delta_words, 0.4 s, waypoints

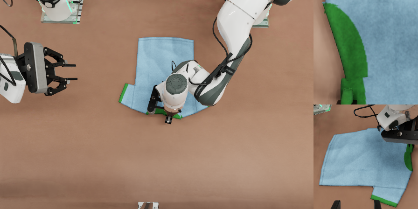R -266 650 324, 59 73 35, 9 37 -93, 39. L 64 1021 294, -1 100 0, 27 0 96, 12. Camera 1040, 0 95 32, 100 0 0

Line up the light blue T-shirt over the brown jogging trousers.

R right 1 near 1 tipaway 0 close 1 L left 2 up 4 tipaway 0 close 12
